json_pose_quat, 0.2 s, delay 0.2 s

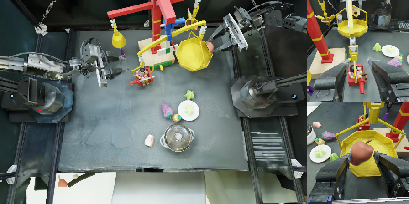R 166 -248 202, -29 87 -41, 95 31 0, 41. L 82 101 219, 24 -94 -25, -97 -25 0, 32. Camera -257 -3 828, 29 0 -96, -2 -100 0
{"right": {"position": [0.166, -0.248, 0.202], "rotation": [0.443, -0.493, -0.678, -0.318], "gripper": 0.041}, "left": {"position": [0.082, 0.101, 0.219], "rotation": [0.374, 0.623, -0.486, 0.485], "gripper": 0.032}}

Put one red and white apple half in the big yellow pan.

{"right": {"position": [0.184, -0.251, 0.198], "rotation": [0.453, -0.496, -0.658, -0.341], "gripper": 0.000}, "left": {"position": [0.082, 0.101, 0.218], "rotation": [0.375, 0.623, -0.486, 0.485]}}
